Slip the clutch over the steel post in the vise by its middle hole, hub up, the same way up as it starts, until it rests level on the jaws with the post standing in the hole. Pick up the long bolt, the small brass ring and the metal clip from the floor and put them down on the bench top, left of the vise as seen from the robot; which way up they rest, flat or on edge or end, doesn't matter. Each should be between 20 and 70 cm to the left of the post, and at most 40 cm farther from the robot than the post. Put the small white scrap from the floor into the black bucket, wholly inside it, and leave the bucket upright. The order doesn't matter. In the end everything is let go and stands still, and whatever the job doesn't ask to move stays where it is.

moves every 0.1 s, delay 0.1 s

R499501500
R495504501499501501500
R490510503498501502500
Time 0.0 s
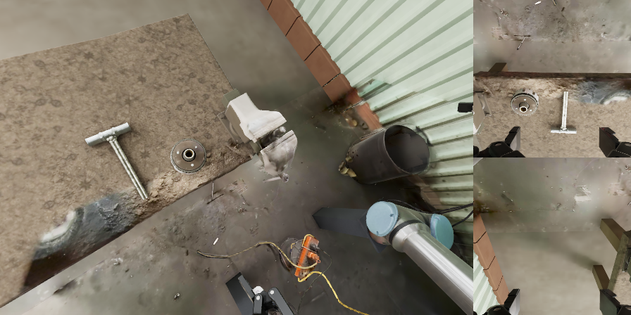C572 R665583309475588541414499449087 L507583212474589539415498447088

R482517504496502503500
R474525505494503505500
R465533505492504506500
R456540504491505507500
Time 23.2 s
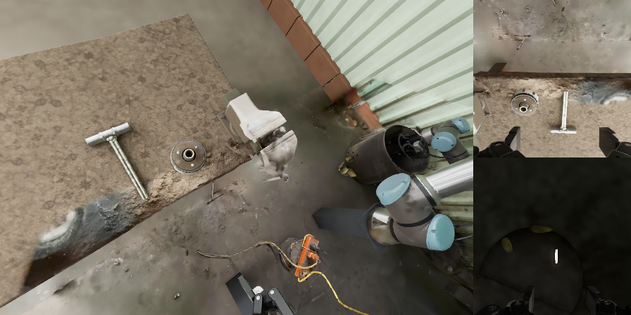C572 R781722318489599489432501574060 L507583212474589539415498447088

R490386495510500490500
R487405493509500491500
R488430493507500493500
R490455495504500496500
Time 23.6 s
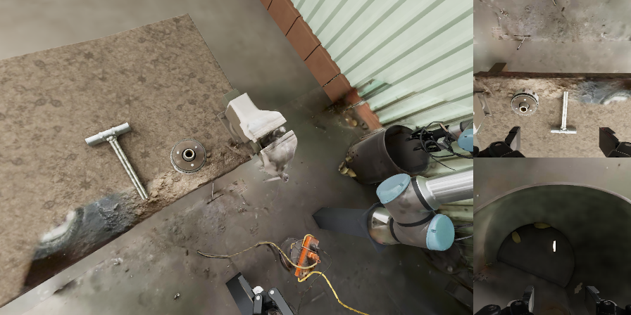C572 R780692317498600498432500574060 L507583212474589539415498447088

R493475496503500498500
R496487498
R497494499
R498498499
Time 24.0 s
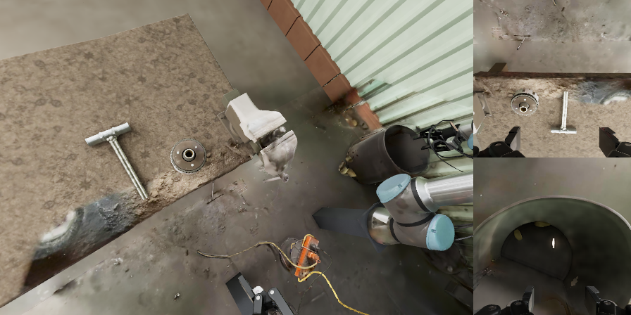C572 R778685316500600500432500574060 L507583212474589539415498447088

hold
hold
hold
hold
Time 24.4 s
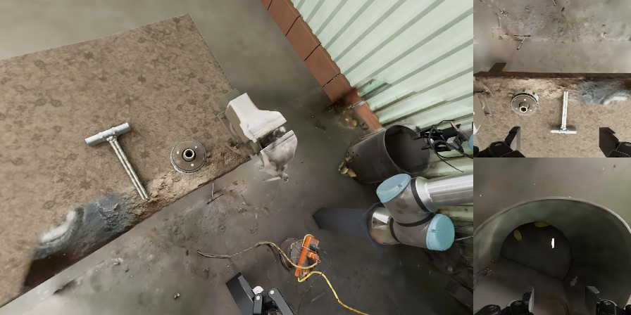C572 R778685316500600500432500574060 L507583212474589539415498447088

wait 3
L498503503
L491513510498502501500
L481529520495504502500
L467550531491507503500
L453574538487509504500
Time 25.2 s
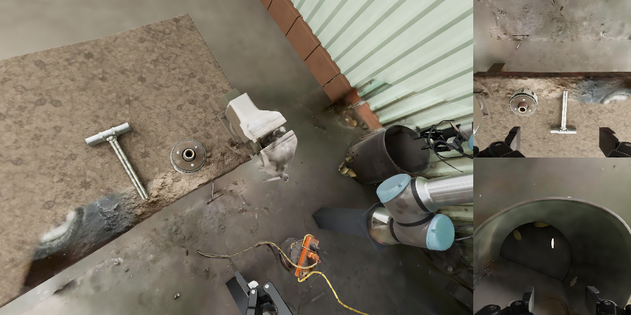C572 R778685316500600500432499574060 L505586214474589538414497448088

L439598540484512504500
L449583530487510503500
L441601524486511503500
L434619513484513502500
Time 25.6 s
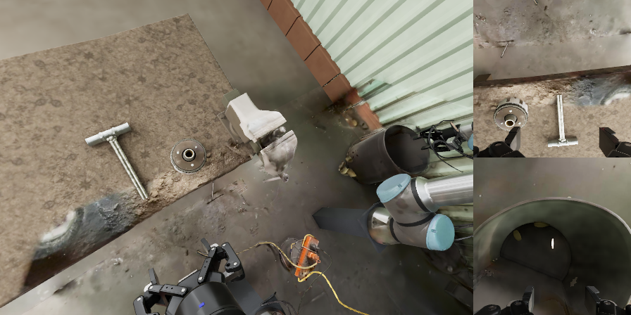C572 R778685316499600500432499574060 L493605223474592529411488457088

L447599507487511501500
L440620495485513500500
L457590492489510500500
L452612479488512499500
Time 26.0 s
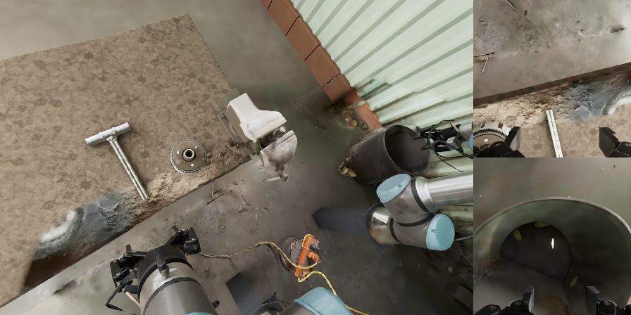C572 R778685316500600500432499574060 L477634226475595520407482469088

L450630463486514497500
L460608466489511497500
L462622452488513496500
L474590461491510497500
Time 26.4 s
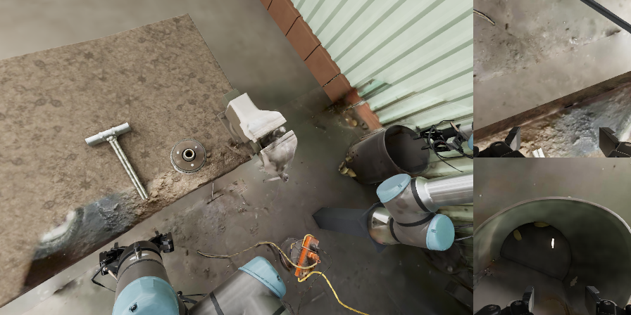C572 R778685316500600500432499574060 L467657220478597513404481479088

L477601449490511496500
L482608438490512495500
L488587448492510496500
L493589442492510495500
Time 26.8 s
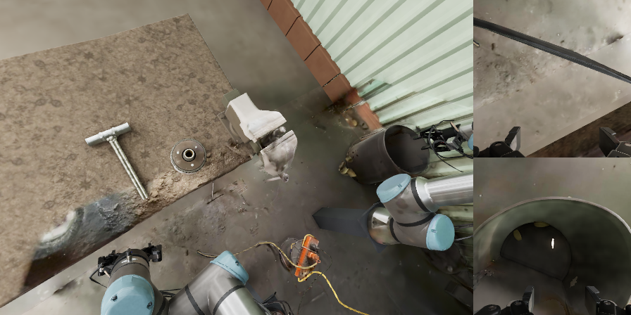C572 R778685316500600500432499574060 L461682209482598507402482489088

L498582442493510495500
L501574445494509495500
L503559454495508496500
L503540468497505497500
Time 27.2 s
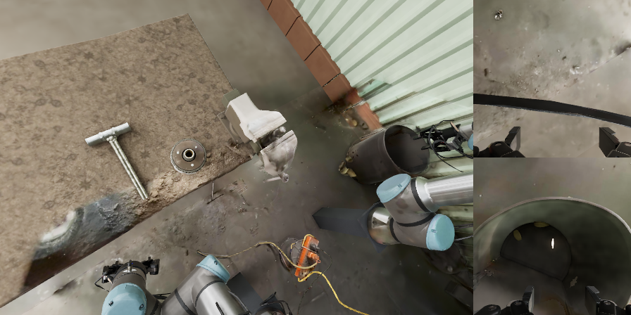C572 R778685316500600500432499574060 L459701195486599502401486498088

L503524481498503498500
L502513490
L502506495
L501503497
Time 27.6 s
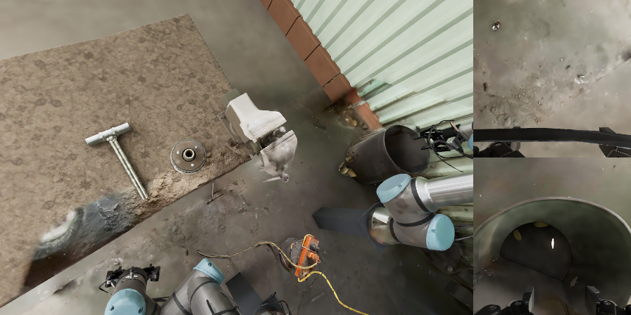C572 R778685316500600500432499574060 L460709189488599501401488502088

L501502498
hold
hold
hold
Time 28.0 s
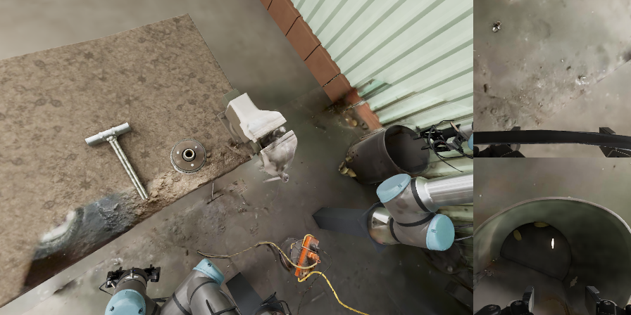C572 R778685316500600500432499574060 L460709189488599500401488502088

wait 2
L500504499
L499516492500503500500
L499535482499506499500
L501557468498509498500
L505578454498513497500
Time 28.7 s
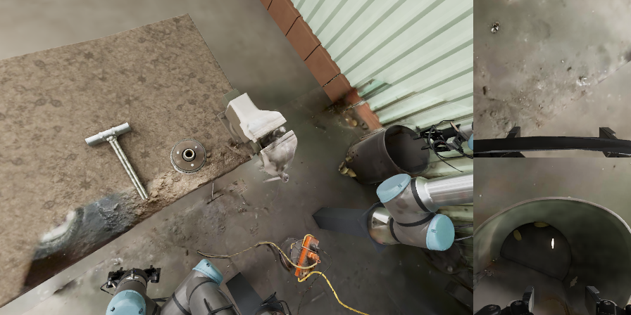C572 R778685316500600500432499574060 L460715186488599500401488505088

L513596439497516496500
L524608426497518495500
L522585440498515496500
L533588433498516496500
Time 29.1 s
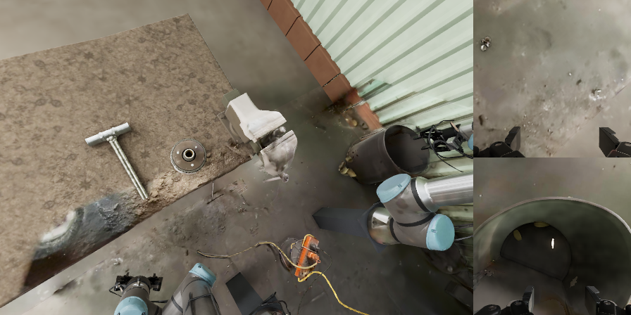C572 R778685316500600500432499574060 L463737172492600499402492518088

L544587428499517495500
L557590420499518495500
L549570436499515496500
L556566435500515496500
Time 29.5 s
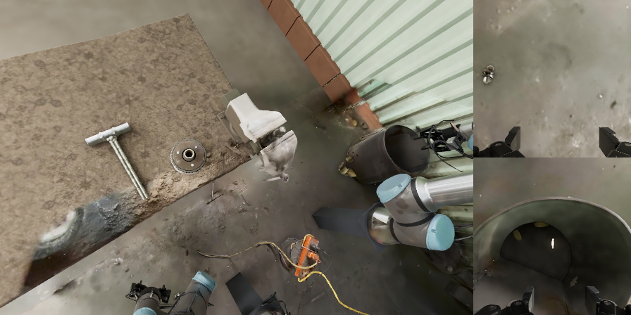C572 R778685316500600500432499574060 L473758155496600499405496531088

L560559439500514496500
L563553441500514496500
L561545448500513497500
L549533460500510498500
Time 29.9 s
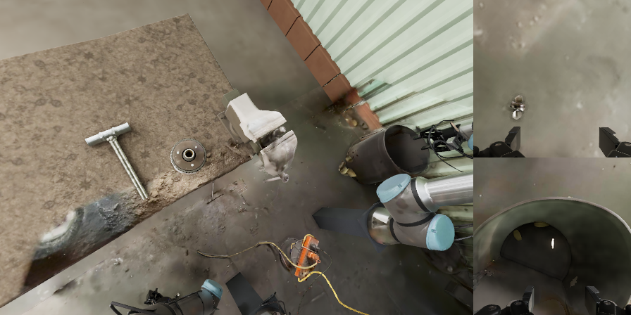C572 R778685316500600500432499574060 L485770142498600500409499541088

L534521474501507498500
L520512485501504499500
L511506493
L505503497
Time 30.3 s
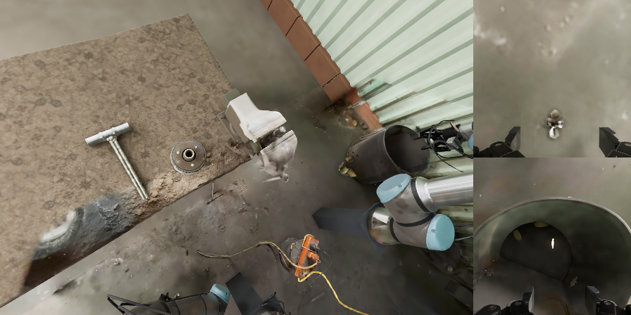C572 R778685316500600500432499574060 L495777135500600500412500547088

L502501499
L501501499
hold
hold
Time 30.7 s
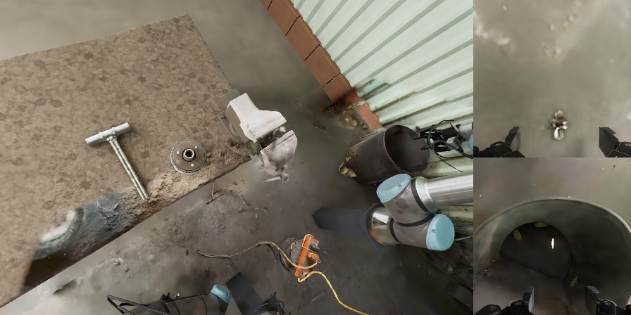C572 R778685316500600500432499574060 L496777134500600500412500548088

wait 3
L499501500499500500460
L499503500499500500460
L499504500499500500460
L499506500
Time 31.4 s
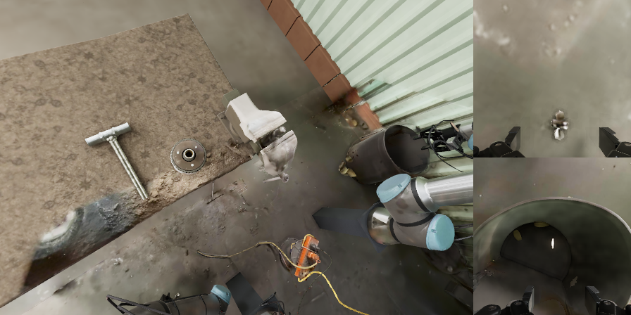C572 R778685316500600500432499574060 L496777134500600500412500548083

L500506500500500500462
L500506500500500500477
L500505499500500500491
L500505500500500500493
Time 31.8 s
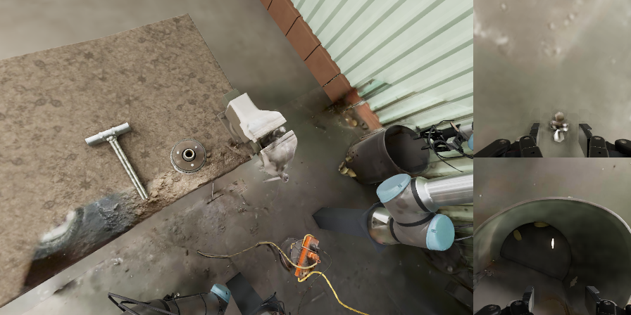C572 R778685316500600500432499574060 L496779134500600500412500548043

L499504500
L499504500
L499504500
L500504499
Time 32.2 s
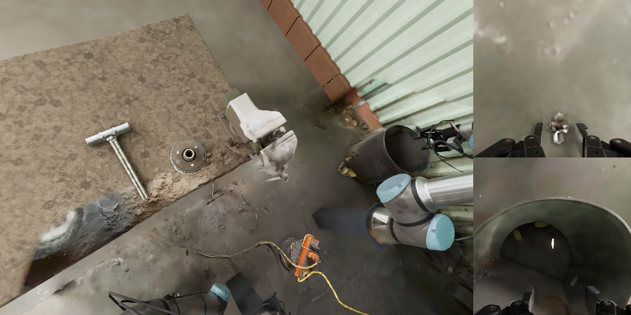C572 R778685316500600500432499574060 L495780134500600500412500548040

L500504499
L500504499
L500505499
L500504499
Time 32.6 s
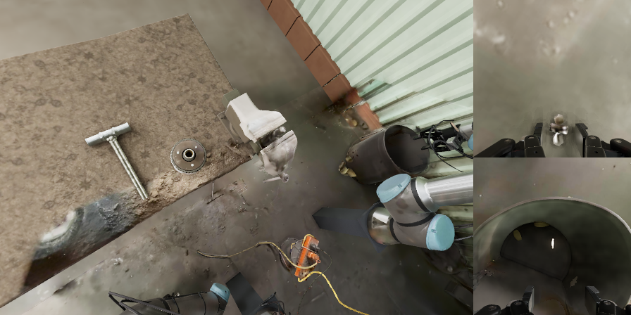C572 R778685316500600500432499574060 L495781134500600500412500548040

L501503499
L501502500
hold
hold
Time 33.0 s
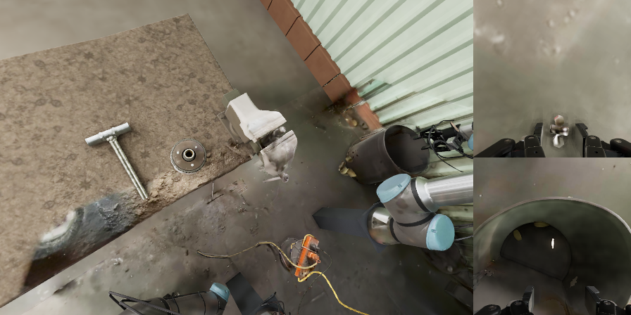C572 R778685316500600500432499574060 L495782134500600500412500547040

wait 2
L499500500500500500460
L499500500500500500460
L500500500500500500460
hold
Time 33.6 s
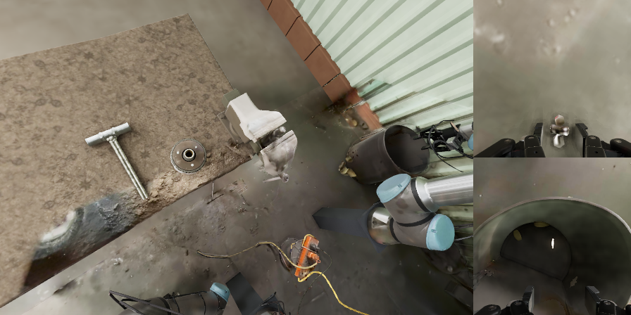C572 R778685316500600500432499574060 L495782134500600500412500548031

L500500499500500500470
L500500499500500500480
L500500499500500500480
L498499501500500500480
L492496506
L482491514
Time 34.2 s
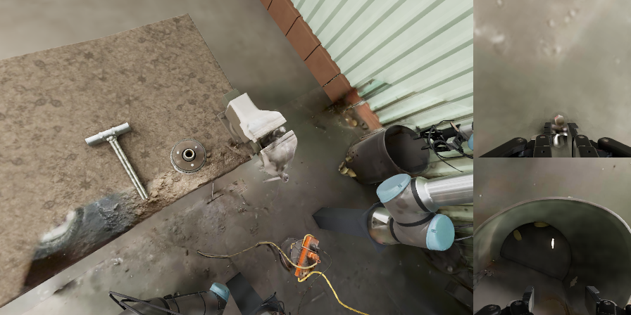C572 R778685316500600500432499574060 L495782134500600500412500548021

L470484523
L458476534
L449467544
L441456554
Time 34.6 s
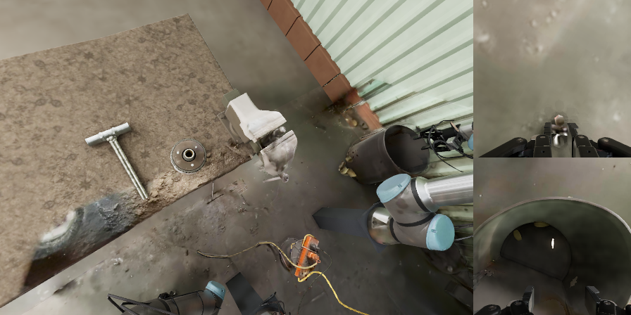C572 R778685316500600500432499574060 L488778140500600500412500548021

L436445564
L435432572
L436419579
L452434562
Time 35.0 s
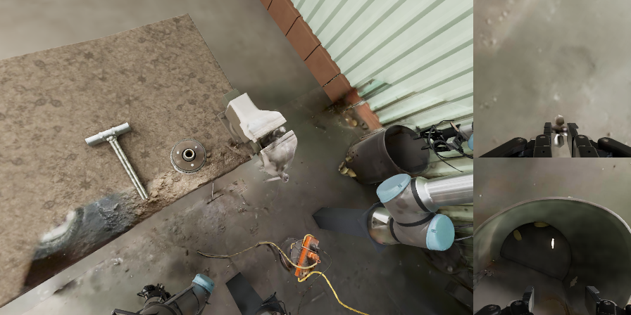C572 R778685316500600500432499574060 L472764155500600500412500548021

L457424565501500501490
L462414567
L466398574
L475416559
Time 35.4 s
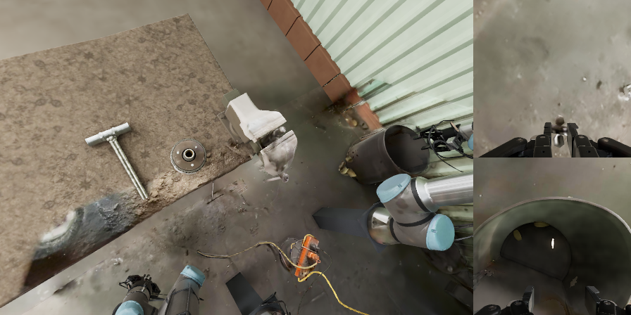C572 R778685316500600500432499574060 L462746170500600500412500547021

L482406560
L490398558
L497386559
L500408546
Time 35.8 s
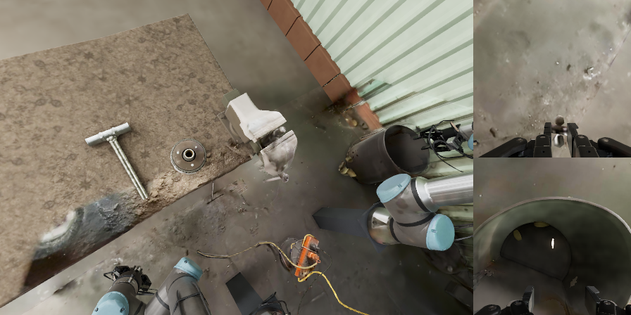C572 R778685316500600500432499574060 L457723185500600500412500547021

L507404543
L513403538
L519398535
L523398530
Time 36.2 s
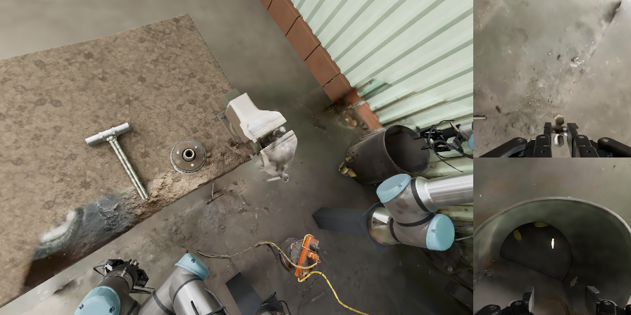C572 R778685316500600500432499574060 L458702194500600500412499547021

L526404524501500501490
L526416518
L523432512
L518450508
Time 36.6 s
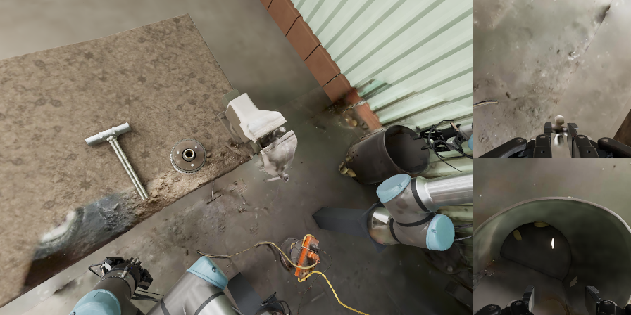C572 R778685316500600500432499574060 L465677200499600501412499547021

L512468505
L507481503
L503490502
L502495501
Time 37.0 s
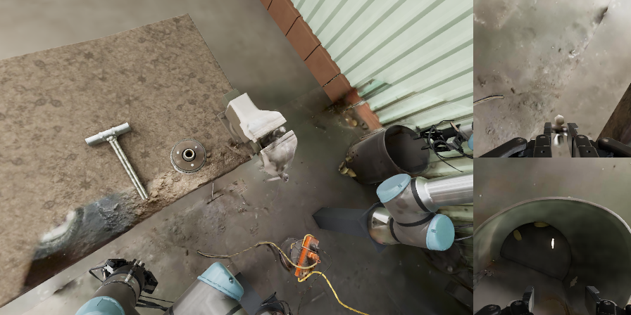C572 R778685316500600500432499574060 L467670201499600501412499547021

L501498501
hold
hold
hold
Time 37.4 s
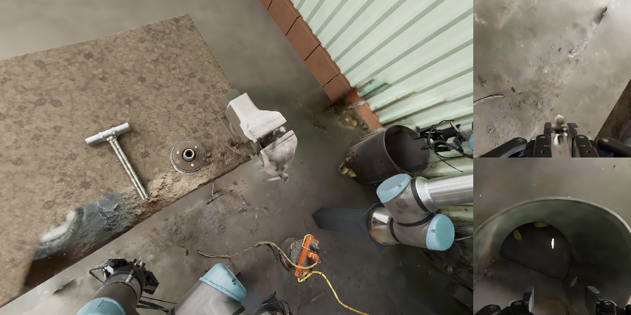C572 R778685316500600500432499574060 L468669202499600501412498547021

L499502500
L499502499
L499502499
hold
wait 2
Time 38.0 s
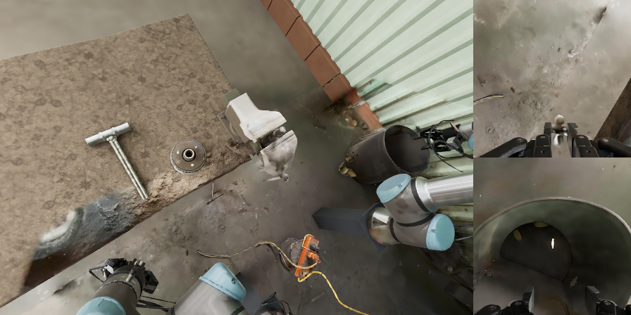C572 R778685316500600500432499574060 L467669202499600501412498548021

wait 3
L495500508
L481501526
L461505551
L444511576499500499490
L433519591
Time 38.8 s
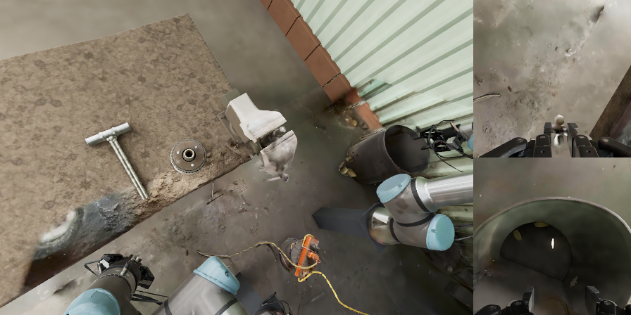C572 R778685316500600500432499574060 L463670206499600501412498547021

L434525593
L445524578
L463519555
L478512534
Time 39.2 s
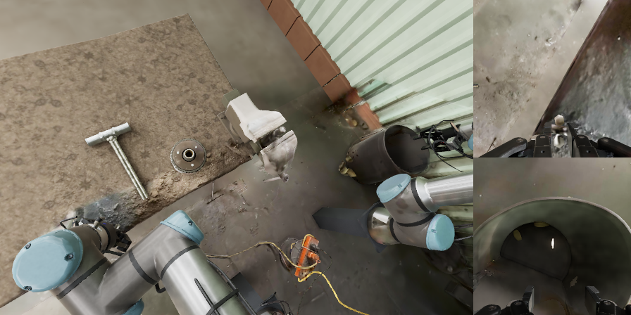C572 R778685316500600500432499574060 L448675227500600500412499547021

L489507518
L495503509
L498501505
L499500503
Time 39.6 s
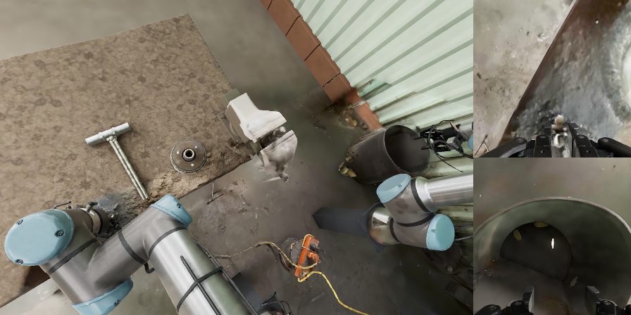C572 R778685316500600500432499574060 L444677233500600500412500547021

L500500502
hold
hold
hold
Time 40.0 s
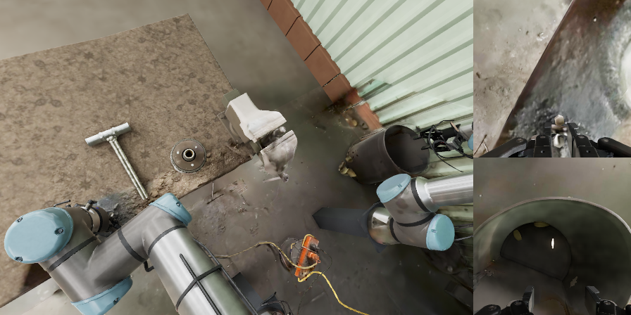C572 R778685316500600500432499574060 L444677233500600500412500547021

hold
L500501500500500500520
L500502500500500500520
L500502500500500500520
L500498500500500500520
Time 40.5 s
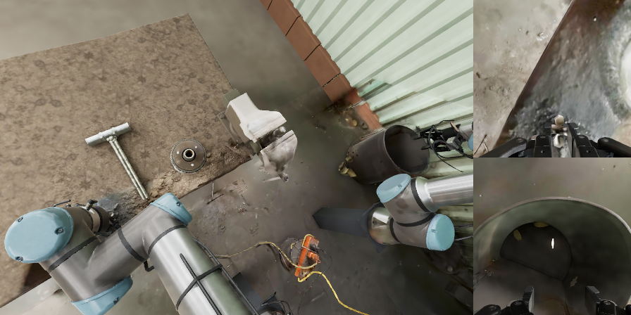C572 R778685316500600500432499574060 L444677233500600500412500548022

L500493500500500500518
L500493499
L500493499
L499494500
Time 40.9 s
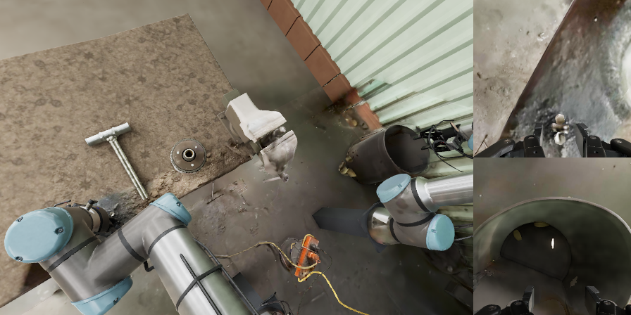C572 R778685316500600500432499574060 L444677233500600500412500548041

L499496500
L499497500
L499498500
hold
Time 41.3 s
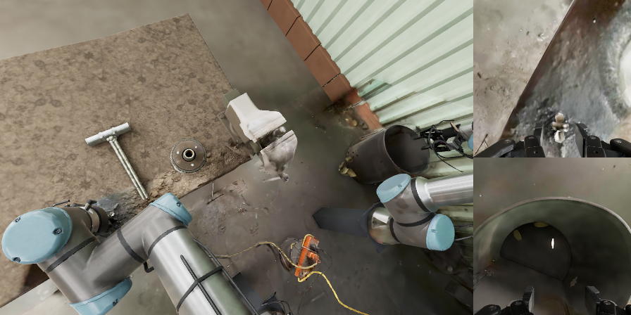C572 R778685316500600500432499574060 L444676233500600500412500548040

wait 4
L504498498
L515492490501498501500
L530485478503496502500
L548479465505494503500
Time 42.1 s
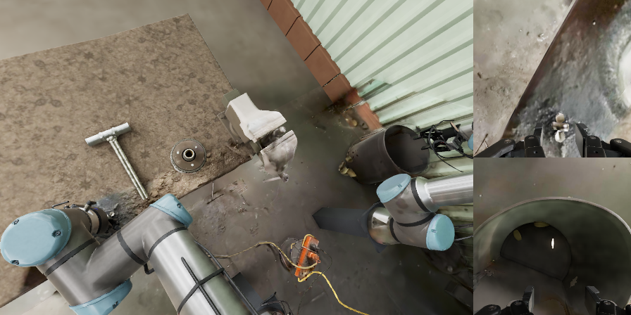C572 R778685316500600500432499574060 L445675232499600501412499547040

L562476453506493504500
L571477444507492504500
L573481440508492504500
L567487443507493504500
